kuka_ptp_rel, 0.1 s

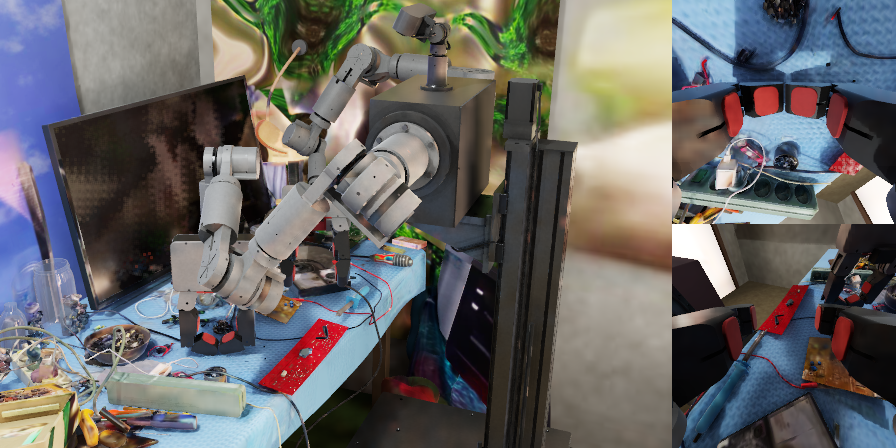R joints 1 81 111 65 -143 -64 37, 267 18 105, -33 82 -47, 93 37 0, 106. L joints -129 -85 146 -104 -39 119 -4, 396 255 -15, 0 0 -100, -93 -38 0, 0. Camera -420 1593 866, 35 -87 -34, -93 -37 0

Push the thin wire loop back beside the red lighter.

L: PTP_REL {A1 0.14, A2 0.02, A3 0.02, A4 0.18, A5 0.16, A6 -0.19, A7 0.26}
